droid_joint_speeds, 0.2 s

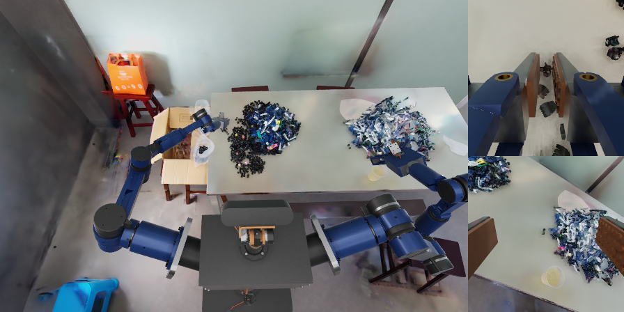R joints 86 -64 -146 84 121 -17, 321 -505 383, 80 -1 -60, 29 -87 40, 75. L joints 10 84 -34 117 -31 132, 756 105 20, 71 -18 -68, -26 -97 -1, 11. Camera -177 42 1191, 50 1 -86, -1 -100 -2

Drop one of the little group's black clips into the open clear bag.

[0.00, 0.00, 0.00, 0.00, 0.00, 0.00, 0.00, -0.18, -0.35, -0.54, 0.06, -0.23, -0.18, 1.00]
